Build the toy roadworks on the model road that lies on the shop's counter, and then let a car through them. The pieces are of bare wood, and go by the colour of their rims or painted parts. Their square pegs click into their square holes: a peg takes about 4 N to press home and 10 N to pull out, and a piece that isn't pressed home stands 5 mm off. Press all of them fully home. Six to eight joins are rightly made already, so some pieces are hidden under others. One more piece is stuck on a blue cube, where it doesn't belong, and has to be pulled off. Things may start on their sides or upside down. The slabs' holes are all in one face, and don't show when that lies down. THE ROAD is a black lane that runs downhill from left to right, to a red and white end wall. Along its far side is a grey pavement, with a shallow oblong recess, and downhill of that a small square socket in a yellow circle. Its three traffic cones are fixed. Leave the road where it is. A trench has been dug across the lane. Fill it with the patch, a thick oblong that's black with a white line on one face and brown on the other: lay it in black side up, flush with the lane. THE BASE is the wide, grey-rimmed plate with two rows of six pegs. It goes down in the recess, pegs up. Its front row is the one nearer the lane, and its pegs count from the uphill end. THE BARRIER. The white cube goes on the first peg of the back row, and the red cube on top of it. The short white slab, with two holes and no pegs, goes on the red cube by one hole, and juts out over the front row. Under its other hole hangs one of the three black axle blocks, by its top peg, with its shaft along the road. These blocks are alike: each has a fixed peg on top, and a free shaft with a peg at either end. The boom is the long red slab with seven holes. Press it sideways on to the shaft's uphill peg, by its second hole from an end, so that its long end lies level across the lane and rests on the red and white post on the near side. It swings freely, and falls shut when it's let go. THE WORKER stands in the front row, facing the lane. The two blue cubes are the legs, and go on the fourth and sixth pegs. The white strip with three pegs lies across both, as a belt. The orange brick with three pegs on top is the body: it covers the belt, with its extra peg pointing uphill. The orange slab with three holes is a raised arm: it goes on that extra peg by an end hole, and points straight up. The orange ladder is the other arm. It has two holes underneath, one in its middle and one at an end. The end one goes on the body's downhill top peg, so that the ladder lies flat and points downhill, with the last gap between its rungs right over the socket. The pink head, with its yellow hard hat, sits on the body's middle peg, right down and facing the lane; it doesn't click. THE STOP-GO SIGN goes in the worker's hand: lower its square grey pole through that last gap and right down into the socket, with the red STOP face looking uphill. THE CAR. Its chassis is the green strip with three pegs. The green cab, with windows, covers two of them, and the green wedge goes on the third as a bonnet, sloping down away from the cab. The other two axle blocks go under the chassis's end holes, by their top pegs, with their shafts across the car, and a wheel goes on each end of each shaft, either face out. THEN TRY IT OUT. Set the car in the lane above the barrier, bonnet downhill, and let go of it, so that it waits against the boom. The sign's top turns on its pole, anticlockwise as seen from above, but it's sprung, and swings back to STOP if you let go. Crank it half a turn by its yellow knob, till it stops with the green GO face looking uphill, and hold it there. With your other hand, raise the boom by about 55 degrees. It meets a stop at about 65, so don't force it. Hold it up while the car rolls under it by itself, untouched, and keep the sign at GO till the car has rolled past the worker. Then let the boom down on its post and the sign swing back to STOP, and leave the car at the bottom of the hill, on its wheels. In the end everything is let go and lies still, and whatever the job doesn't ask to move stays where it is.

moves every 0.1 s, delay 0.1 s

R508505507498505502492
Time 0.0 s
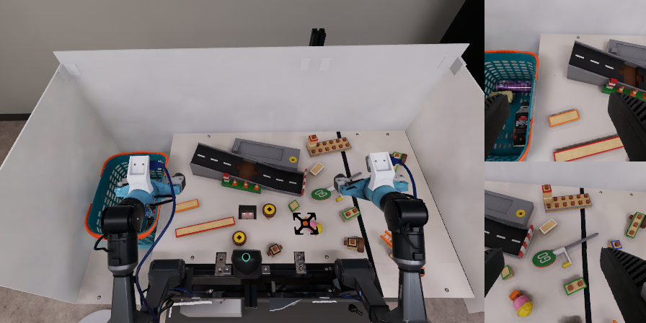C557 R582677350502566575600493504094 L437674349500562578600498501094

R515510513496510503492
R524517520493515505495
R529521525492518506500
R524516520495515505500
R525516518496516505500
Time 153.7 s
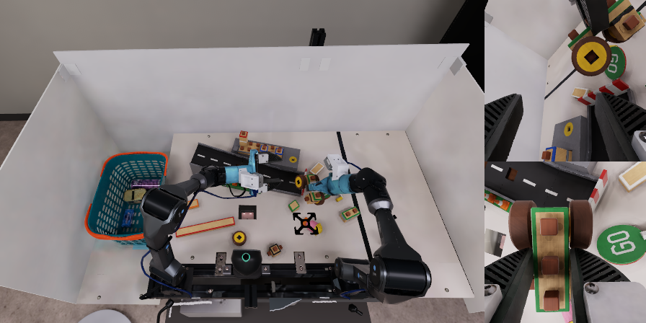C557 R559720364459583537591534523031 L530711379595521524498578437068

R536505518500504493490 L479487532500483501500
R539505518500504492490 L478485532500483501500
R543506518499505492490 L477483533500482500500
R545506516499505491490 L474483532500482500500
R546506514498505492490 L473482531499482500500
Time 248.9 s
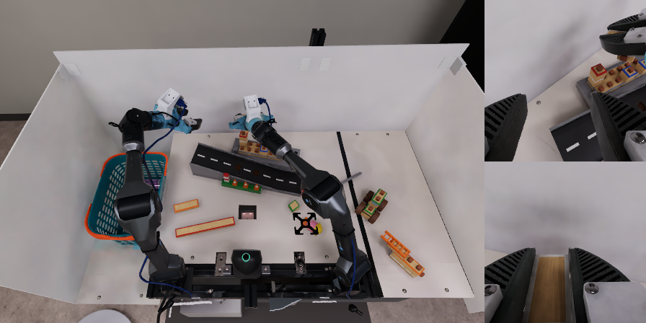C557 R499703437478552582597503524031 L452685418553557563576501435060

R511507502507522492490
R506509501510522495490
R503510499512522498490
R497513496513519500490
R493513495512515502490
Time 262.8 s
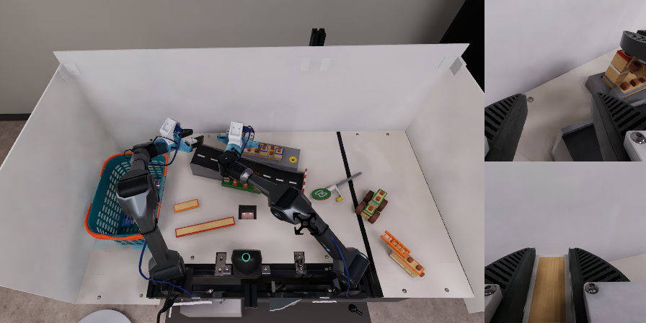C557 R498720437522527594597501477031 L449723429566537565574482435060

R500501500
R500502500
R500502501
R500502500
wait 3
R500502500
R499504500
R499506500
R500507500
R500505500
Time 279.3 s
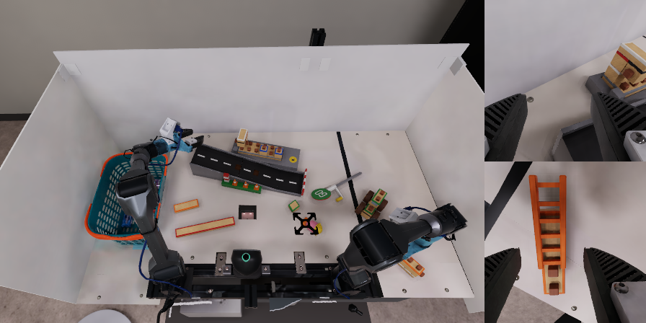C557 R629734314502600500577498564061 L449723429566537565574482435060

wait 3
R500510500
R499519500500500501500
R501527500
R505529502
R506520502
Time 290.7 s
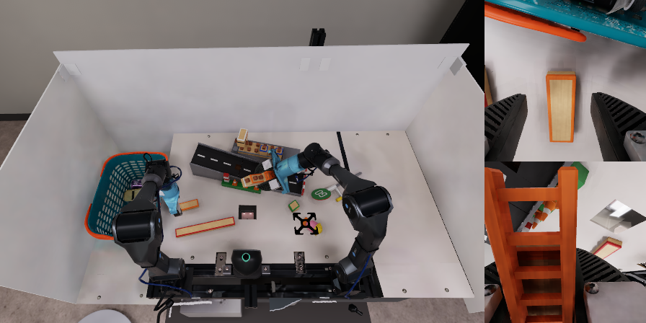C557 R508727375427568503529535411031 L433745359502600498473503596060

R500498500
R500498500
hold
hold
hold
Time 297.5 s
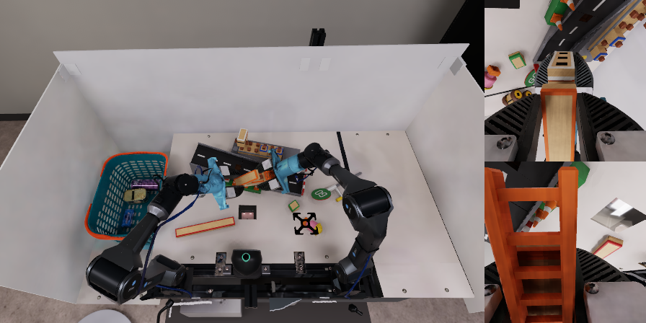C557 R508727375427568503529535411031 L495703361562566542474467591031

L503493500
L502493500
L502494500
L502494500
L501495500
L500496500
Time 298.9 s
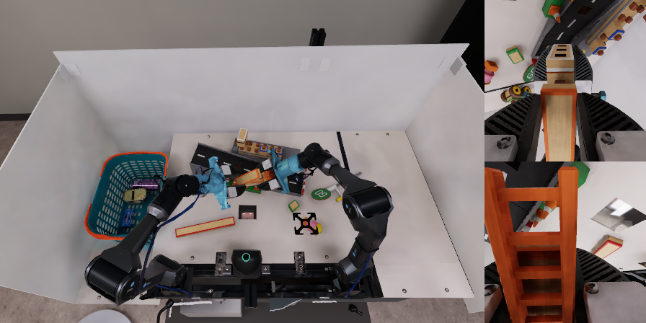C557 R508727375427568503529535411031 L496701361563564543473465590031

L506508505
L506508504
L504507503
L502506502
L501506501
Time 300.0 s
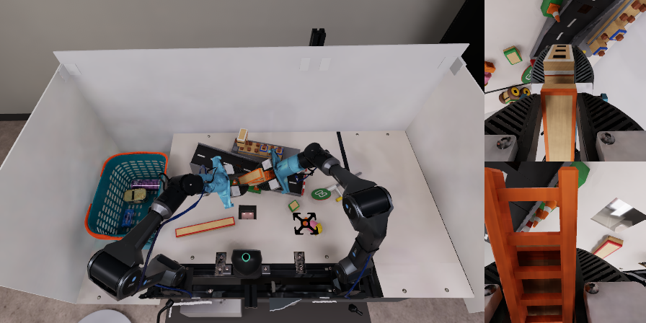C557 R508727375427568503528535411031 L498703362563564543473466590031

hold
hold
hold
L500502499
L500502499
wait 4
L501502501
L502503502
L503504503
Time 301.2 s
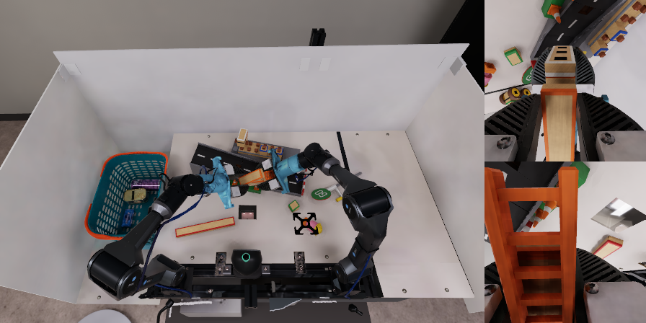C557 R508727375427568503528535411031 L499704362563565543473466590031

L504504503
L503502502
L502502501
hold
hold
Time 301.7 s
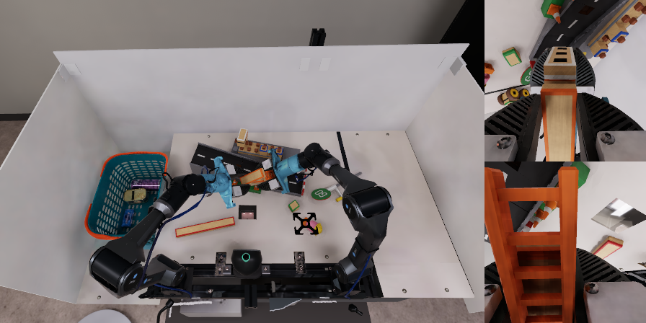C557 R508727375427568503528535411031 L500705363563565543473466590031

hold
R497496497500499501490 L501503500
R493492494499498502490 L501506500499501501490
R490489492499497503490 L502508500
R488486489499496505490 L502511499498500502490
R485483487499495506490 L502513499497500502490
R482480484499495507490 L502515499496500502490
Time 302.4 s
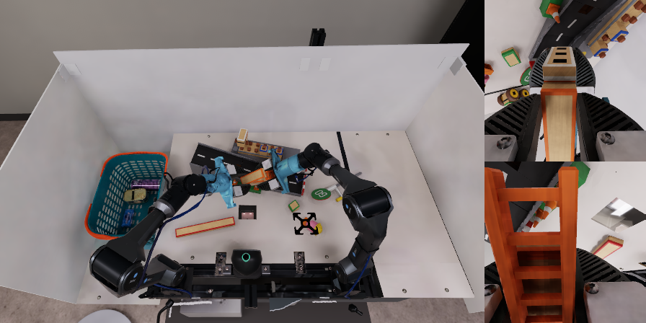C557 R508726375426568503528535411031 L500705364563564544473465590031

R480478482498494507490 L502518498496501503490
R478475479498493508490 L503520497495501503490
R478475480498493508490 L502519497495501503490
R479476480498493508490 L502516497496501503490
R484482484499494506490 L502511497497501502490
R488487488499496504490 L502508497498501501490
R491489491499496503490 L501506498
R491489491499496503490 L501507498
R493491493499497502490 L502507499498500501490
R495493494500497502490 L502506499
R496495495500498501490 L501506499499500501490
R497497497 L501504499
R498498498500499500490 L501503499
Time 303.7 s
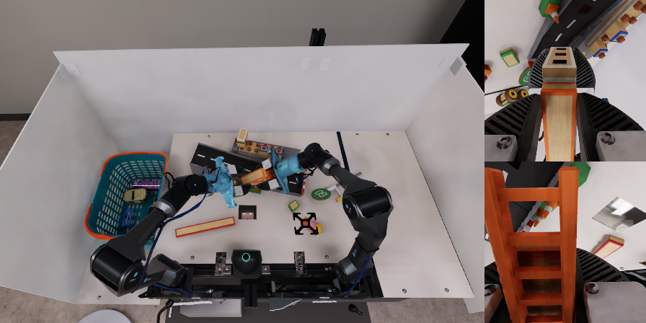C557 R508726375426567504528535411031 L500705364563564544472465590031

R500500499 L501502500
R501501500500499499490 L501501500500501500490
hold
hold
hold
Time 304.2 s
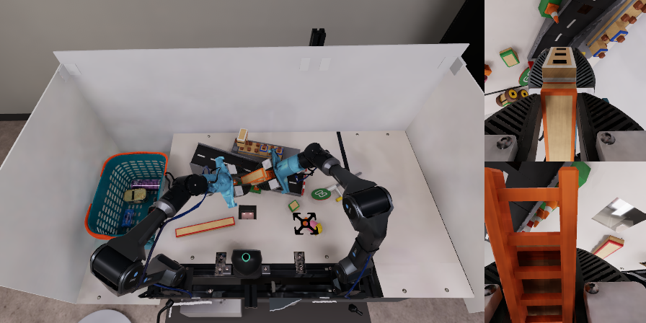C557 R508726375426568504528535411031 L501706364563564544473465590031

hold
R500500500500499500519
R499499500500499500519
R499499500500499500516
L499498499
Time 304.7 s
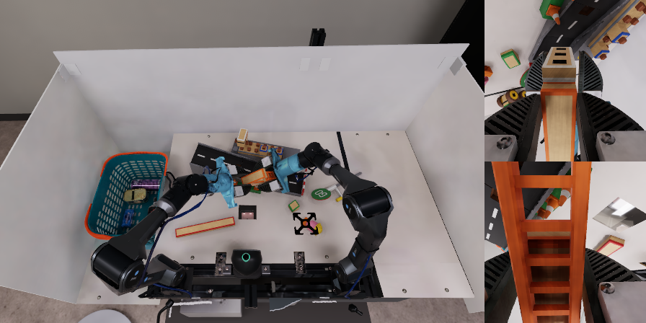C557 R508726375426568504528536411048 L501707364563565543473466590031

R501503498 L499496500
R501503498 L499496500
R501503499 L500496500
R501503499 L500496500
R501503499 L499496501
R501503499 L499497501
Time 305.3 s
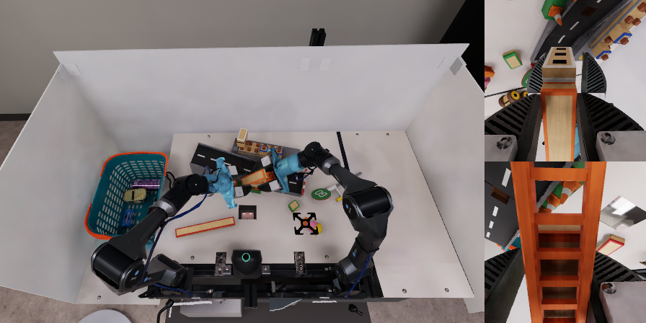C557 R508725375426567504528536411048 L501707364563565543474466590031

R501502499 L500498501
R500502499
R500502499
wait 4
R503491498
R506481495
R510468491
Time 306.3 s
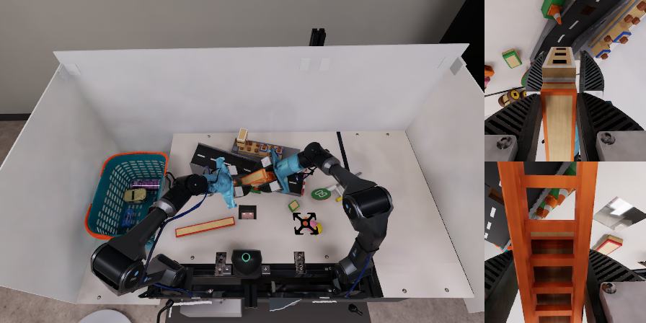C557 R508726374427568502529534411048 L501706364563565543474466590031

R512456490
R513454493
R515454493504502498500
R516455491505502496500
R513464493505502496500
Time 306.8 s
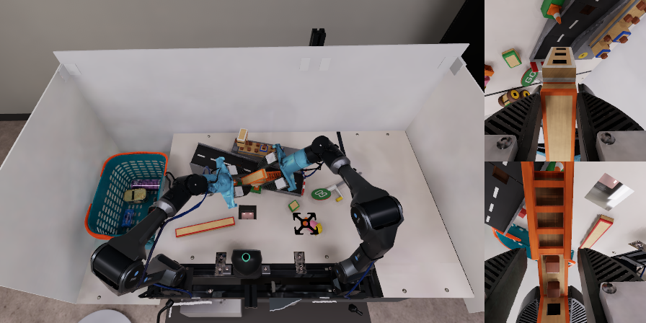C557 R512712369428569502530534411048 L501706364563565543474466590031

R512474495509502491500
R511482496513503486500
R513485497517503483500
R514485498519503483500
R516484503522503484500
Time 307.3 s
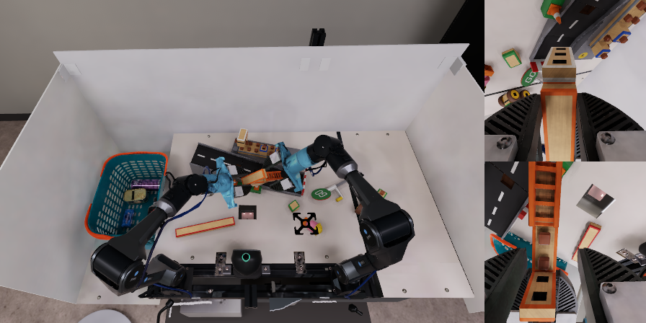C557 R518706365441580510536538415048 L501706364563565543474466590031

R516483506523503485500
R516483507524502486500 L495498508501498501490
R517484507523500486500 L490495516503497501490
R515484508523499488500 L484494527504495502490
R514484508522498489500 L480496535504495502490
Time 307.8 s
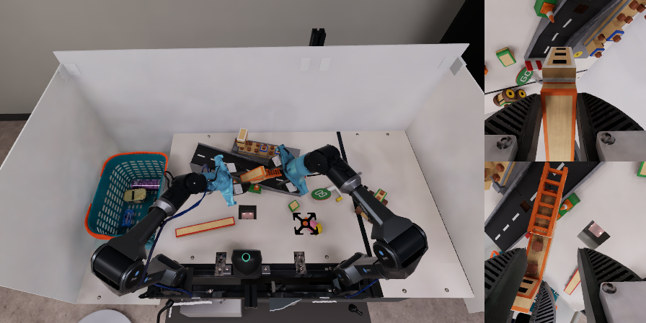C557 R524702365460585533547550427048 L499704367562563546471464589031

R510485508518498493500 L484499530503496502490
R507484508517497493500 L488502532500499500490
R506483508518497494500 L492504535497502497490
R505482507518496494500 L494505534496503496490
R505480508520495493500 L507506523493507491490
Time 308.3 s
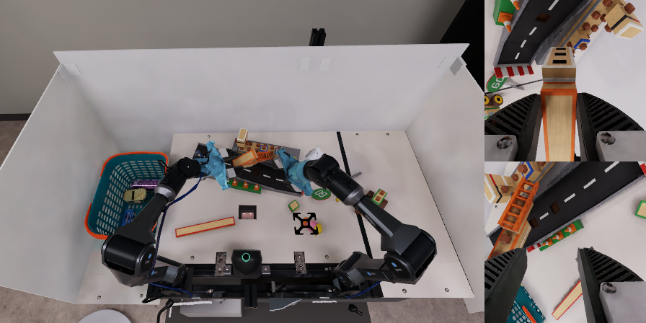C557 R528700366470582549558556441048 L493703382560561551466462586031

R504479508522493492500 L520506511490511487490
R502477508523491492500 L532505497488514484490
R500477508524490491500 L538503487487515483490
R497476507524489491500 L540500477485515484490
R495477506523488492500 L538499473485514485490
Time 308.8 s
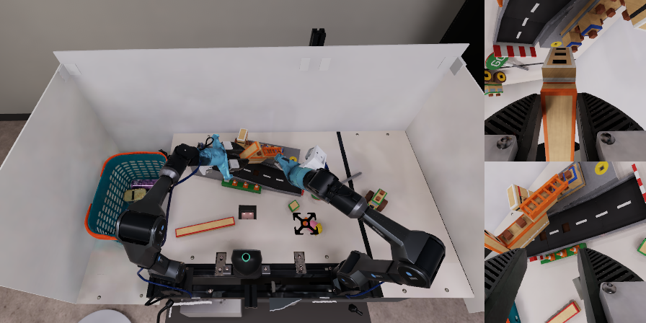C557 R530695368475571565572559464048 L500704387575554537469479593031

R495480504517491496500 L530499475489512490490
R493482503516490496500 L525499475490511491490
R491483502516490496500 L521498477491509493490
R491484501515490496500 L519499478491508494490
R488484501516489495500 L514499483494507496490
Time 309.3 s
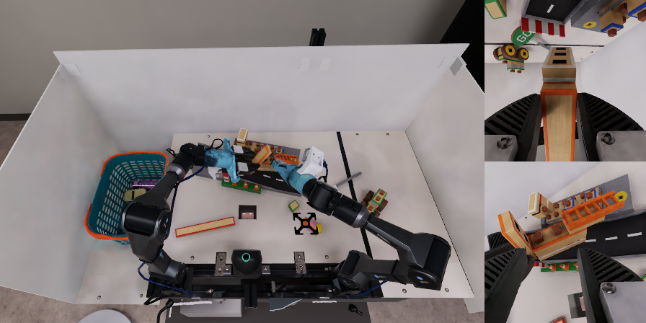C557 R528692369473560575582556486048 L510703381585548522478494597031

R486484500517487494500 L509500488496505497490
R488486500514489496500 L505501491497504498490
R489488502511491497500 L505501491497504498490
R490491503508493499500 L504502491497504498490
R489493503508493499500 L504501491497504498490
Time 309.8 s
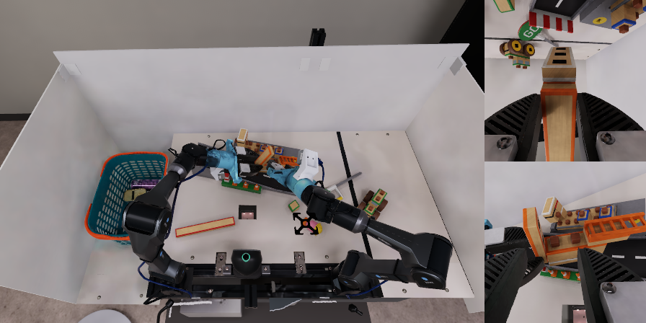C557 R525690369467550580587549505048 L512703379587546518480498598031

R488495503507493499500 L503501493498503499490
R488496504507493498500 L502501495
R490495503505495499500 L501501498
R492496502504496500500
R494496501502497500500
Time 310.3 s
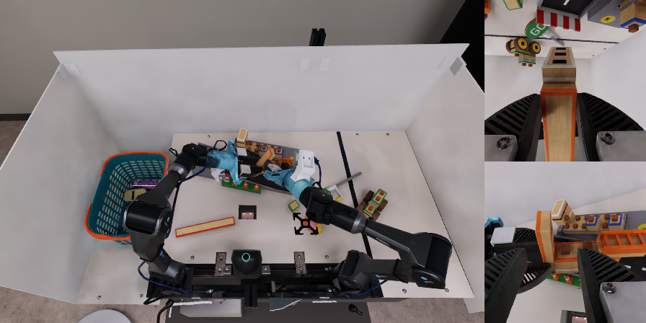C557 R522690370464546581588546513048 L513703377588545516483499598031

R495496501502498501500
R495496501
R495496500
R496497500
R498498500
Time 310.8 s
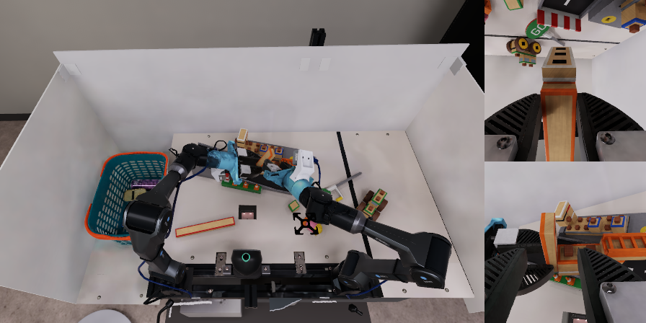C557 R522689370463545581587546515048 L513703377588545515483500599031

hold
hold
hold
hold
R497503507
R493506514
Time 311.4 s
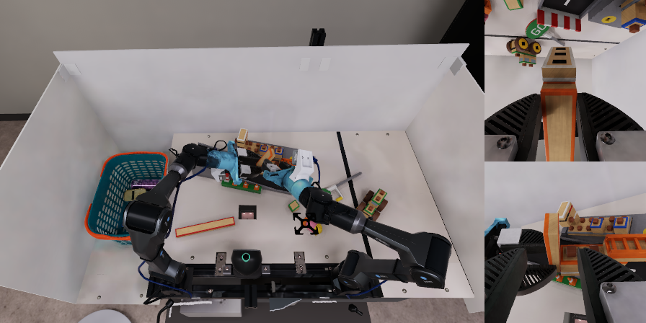C557 R521689370462544581587546516048 L513703377588545515483500599031

R492507519
R493506519
R494502517
R495499513
R496498511
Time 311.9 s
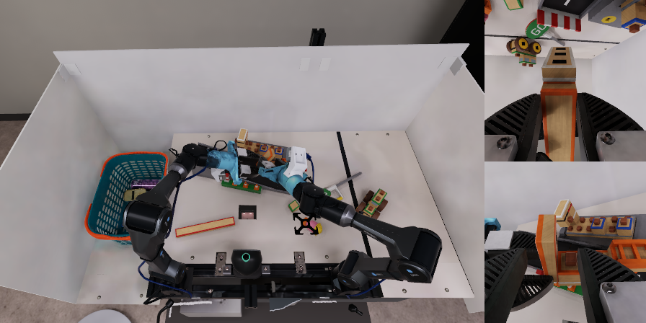C557 R518694376462545581588545516048 L513703377588545515483500599031

R497497510
R497498510
R497498510
R498498510
R499497508
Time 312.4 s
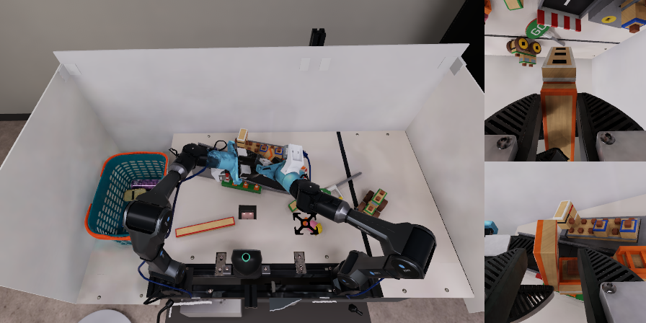C557 R516695379462545581588546516048 L513703377588545515483500599031

R500496506
R500495504
R500495503
R501495503
R501495503
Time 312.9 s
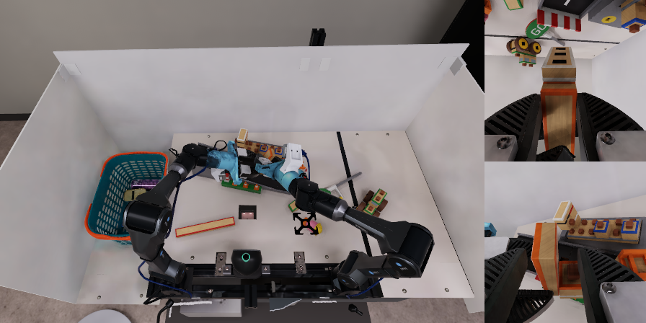C557 R516696380462545581587546516048 L513703377588545515483500599031

R501496502
R501497501
hold
hold
hold
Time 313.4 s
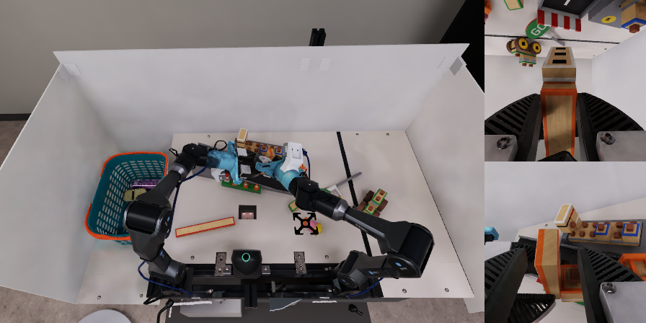C557 R516695381462544581587546516048 L513703377588545515483500599031

hold
R500500500500500500460
R500500500500500500460
R500500500500500500465
R500500500500500500485
R500500500500500500485
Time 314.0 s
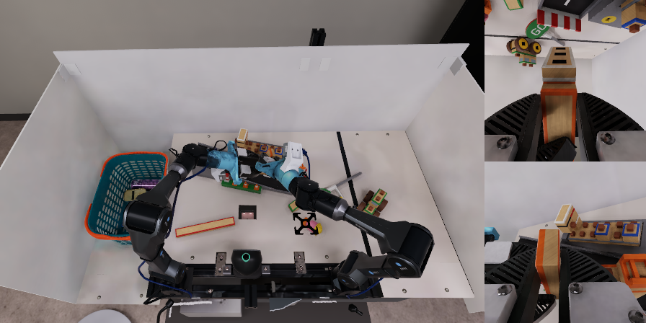C557 R516694381462544581587547516015 L513703377588545515483500599031

R500500500500500500485
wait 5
L500500500500500500518
L500500500500500500518
L500500500500500500516
hold
hold
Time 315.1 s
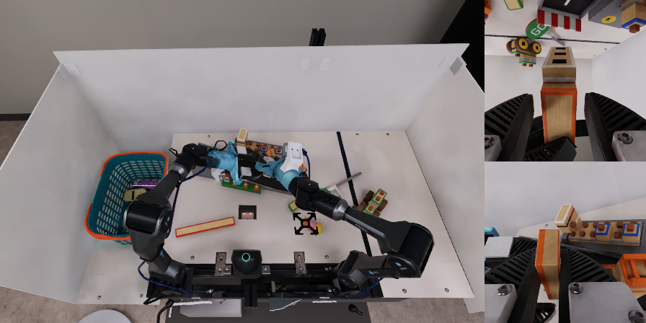C557 R516695381462544581587547516015 L513703377588545515483500599047

hold
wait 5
L491496498500500500511
L482491496500500500511
R499499509501502498490 L475495492503499506507
R498497518501505496490 L471503490507498512500
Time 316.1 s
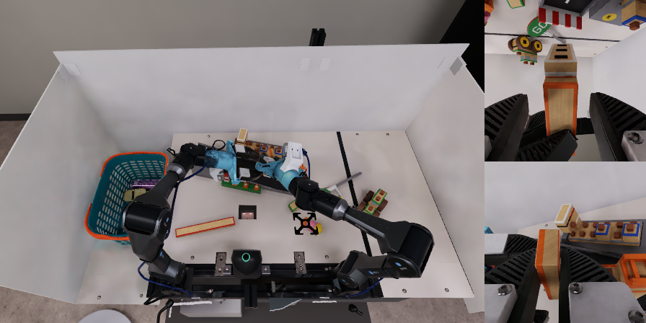C557 R516695381462544581587546516015 L511701376588545515483499599058

R496496531502508492490 L470512492509496517500
R497495539502510489490 L470518497511495518500
R499496533502508490490 L475516502509495515500
R501500534501509490490 L476515507509495514500
R500503537501511489490 L476515509510495514500
